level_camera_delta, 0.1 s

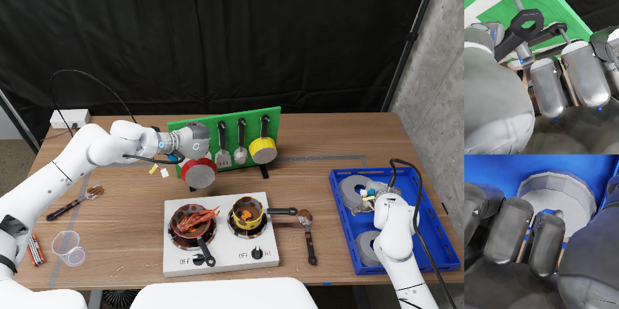R 402 916 588, 0 100 0, -66 0 -75, 57, tips -69 -129 234, -66 -198 235, -30 -144 134, -9 -147 130, 10 -154 122. L -115 760 722, -14 47 87, 99 -2 16, 14, tips -57 157 221, -58 181 223, -30 153 127, -9 155 124, 10 161 115. Camera 1013, 0 75 66, 100 0 0

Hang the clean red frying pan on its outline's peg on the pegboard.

R500500500500500500502i500500500m500500500 L499504506500500500486t500500500i500500500r500500500
